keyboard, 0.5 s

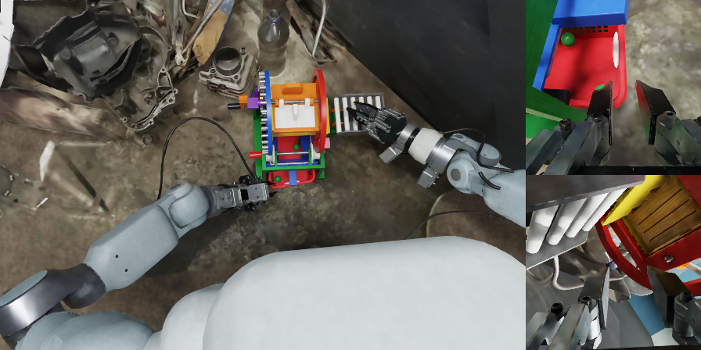R 215 935 371, -77 24 59, -62 -49 -62, 34. L 30 1124 213, 68 69 26, 17 20 -96, 20. Camera 1194, 0 98 22, 100 0 0

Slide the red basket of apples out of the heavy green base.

L> d11 f10 w4 x1
